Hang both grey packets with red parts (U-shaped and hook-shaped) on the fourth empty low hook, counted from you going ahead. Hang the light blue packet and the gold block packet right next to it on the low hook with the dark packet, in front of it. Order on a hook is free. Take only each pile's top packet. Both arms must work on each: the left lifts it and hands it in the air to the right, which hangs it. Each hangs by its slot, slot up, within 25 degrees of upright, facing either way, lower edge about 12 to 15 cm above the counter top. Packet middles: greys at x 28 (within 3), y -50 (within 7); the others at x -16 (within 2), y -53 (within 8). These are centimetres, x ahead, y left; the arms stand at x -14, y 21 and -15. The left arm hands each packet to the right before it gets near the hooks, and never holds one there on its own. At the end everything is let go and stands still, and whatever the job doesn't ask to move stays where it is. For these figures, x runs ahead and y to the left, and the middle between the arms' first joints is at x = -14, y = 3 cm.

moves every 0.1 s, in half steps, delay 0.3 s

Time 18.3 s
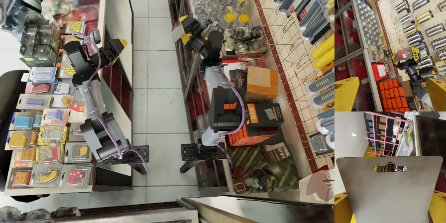C569 R519674413442504581522597511090 L453671381566513574544413476092

R554506497486528423490 L346548423490440530500
R555500486485524422490 L353548410488440531500
R559496473482520423490 L364550394483442530500
R561490467481516424490 L371550384480442528500
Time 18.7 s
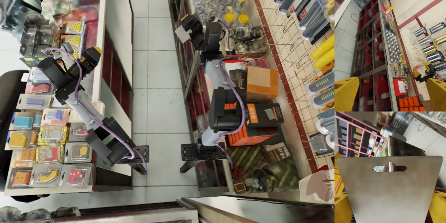C569 R528682418465530588555584493090 L426675372534521592562422495092

R571486467479520433490 L386554371476444527500
R580484469479526440490 L398556362472444524500
R595488475481540451490 L415560352469444522500
R607494482482552460490 L428558344466446520500
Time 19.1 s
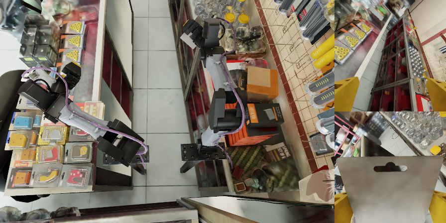C569 R537688415488552584579557476090 L403679354498530595572434522092

R619500483484562464490 L448560336464448516500
R625506484485570467490 L461560333462448512500
R631508476486574468490 L486566332458450507500
R634500469489578467490 L503568332457450501500
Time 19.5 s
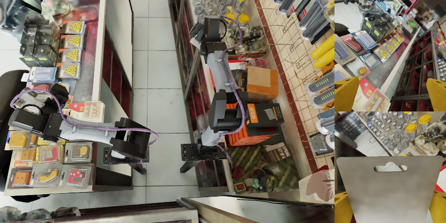C569 R550689412517561577582535454090 L389684329463540584568450554092

R633486460494578464490 L524574334455452497500
R627476454497578460490 L539580338456454493500
R620468447499576454490 L560588349458458487500
R614462442498574452490 L576592355460458481500
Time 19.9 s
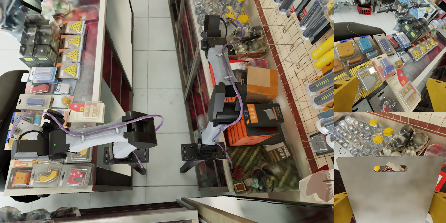C569 R568693409551562560567516427090 L386691301437552558549468581092

R594458445500564456490 L596596372462460475500
R575456451501552461490 L607596383464462471500
R549464464503536472490 L600584417471472472500
R532470474503524482490 L588570443480480473500
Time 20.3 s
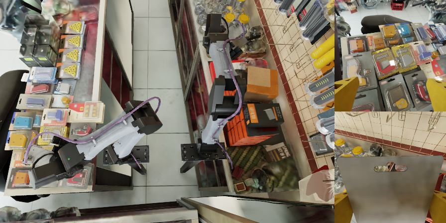C569 R583691403578550537542502409090 L395702275428565526523487597092

R520478482503516490490 L555548478491492481500
R515482489501512491490 L532532496499498487500
R514486491502510494490 L515522506504500491500
R513490492502508494490 L511518508507500493500
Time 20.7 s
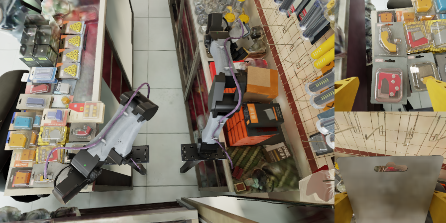C569 R588688400586542528531499405090 L408711262433574504506501600092

R512492494501506496490 L510518507509498494500
R508494496 L510516507509498494500
R504496498 L507514507508498496500
L505510506507498497500
